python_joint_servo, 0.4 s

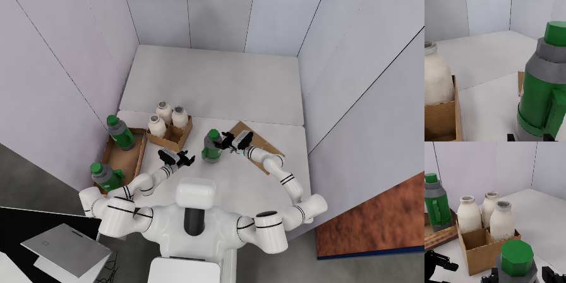R joints 26 85 -111 -96 -98 -36 149, 447 -59 272, 52 71 -48, 80 -60 -1, 62. L joints -11 -92 141 106 15 -30 -60, 394 89 155, 72 -44 -54, -51 -86 2, 44. Camera -128 -49 1354, 46 2 -89, 9 -100 2
right.servo_j([0.447, 1.483, -1.932, -1.674, -1.703, -0.636, 2.593])
right.gripper.move(0.062)
left.servo_j([-0.194, -1.600, 2.466, 1.849, 0.259, -0.525, -1.051])
left.gripper.move(0.044)

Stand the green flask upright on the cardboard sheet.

right.servo_j([0.546, 1.553, -1.959, -1.582, -1.764, -0.617, 2.635])
right.gripper.move(0.063)
left.servo_j([-0.428, -1.459, 2.409, 1.870, -0.047, -0.701, -1.086])
left.gripper.move(0.063)
